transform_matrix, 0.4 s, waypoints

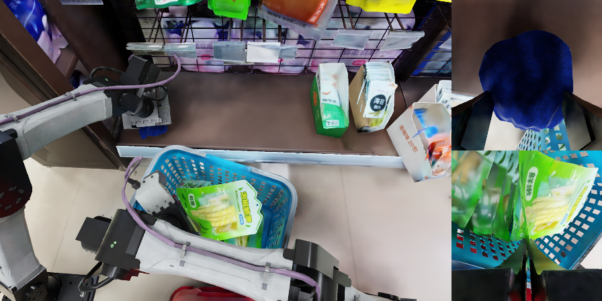R 150 28 117, 55 -16 -82, 39 -82 42, 2. L 454 197 58, 50 9 -86, 17 -99 0, 77. Camera 37 -68 710, 46 6 -89, 7 -100 -3
right matrix: 0.742 0.386 0.548 0.150 0.547 -0.822 -0.161 0.028 0.388 0.419 -0.821 0.117; gripper: 0.002
left matrix: 0.850 0.172 0.497 0.454 0.146 -0.985 0.091 0.197 0.506 -0.004 -0.863 0.058; gripper: 0.077

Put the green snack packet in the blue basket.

right matrix: 0.905 0.076 0.418 0.166 0.225 -0.920 -0.320 0.024 0.360 0.384 -0.850 0.040; gripper: 0.000
left matrix: 0.851 0.172 0.497 0.454 0.146 -0.985 0.090 0.197 0.505 -0.004 -0.863 0.058; gripper: 0.036
